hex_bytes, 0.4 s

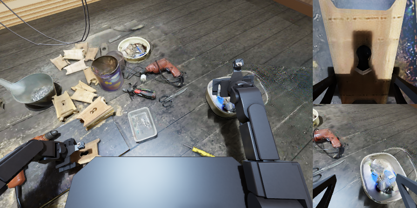R 299 466 383, 9 55 83, 99 -17 0, 99. L -391 715 122, 20 98 8, 34 0 -94, 86. Base. Camera 769, 0 87 50, 100 0 0

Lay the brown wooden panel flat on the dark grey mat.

8008008008008008000237D17FA8867FD7FB7F78E4800800800
